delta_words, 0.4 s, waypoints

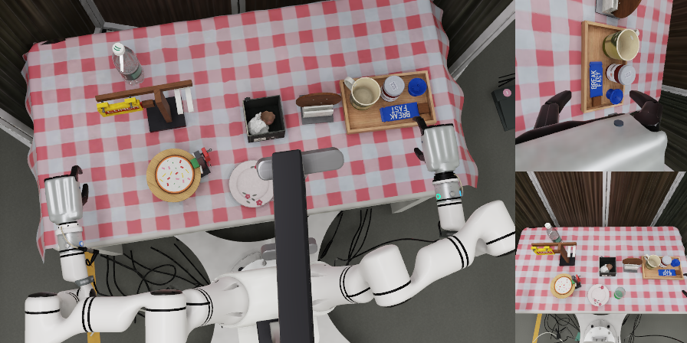R 404 1591 368, -26 83 48, -14 -53 84, 75, tips 3 55 131, 4 146 138, -8 89 82, -26 88 79, -46 93 78. L -441 1598 254, 17 81 55, -21 -52 83, 27, tips -3 70 131, -1 120 138, 9 85 83, 27 86 78, 45 93 75. Camera 1814, 0 99 17, 100 0 0

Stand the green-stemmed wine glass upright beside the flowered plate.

done
